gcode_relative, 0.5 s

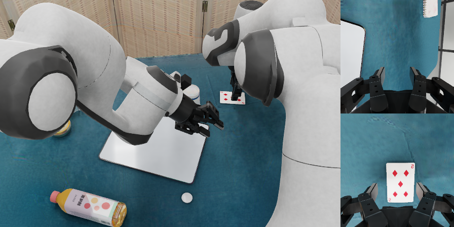R 673 -309 36, 0 0 -100, -99 15 0, 68. L 469 -195 98, -11 -74 -67, -10 -66 75, 45. Camera -102 -31 875, 63 -5 -77, -8 -100 0

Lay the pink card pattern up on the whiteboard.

T1 G91 G1 X-4.6 Y1.7 Z-14.5
T2 G91 G1 X1.1 Y-1.0 Z-0.9 A0.0 B0.0 C0.0 S45.3
